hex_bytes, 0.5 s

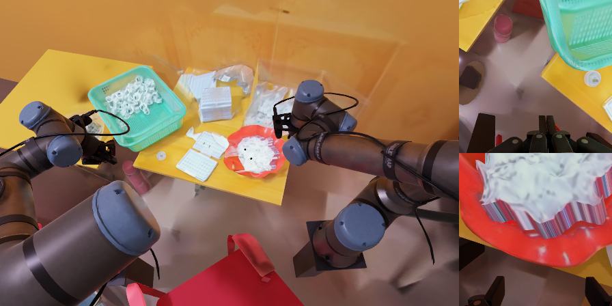R 229 893 556, 0 100 0, -5 0 100, 88. L -418 839 477, 28 95 12, 87 -30 38, 4. Camera 964, -1 86 52, 100 1 0

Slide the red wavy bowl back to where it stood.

7F67EB7B3800800800012800800800800800800F41
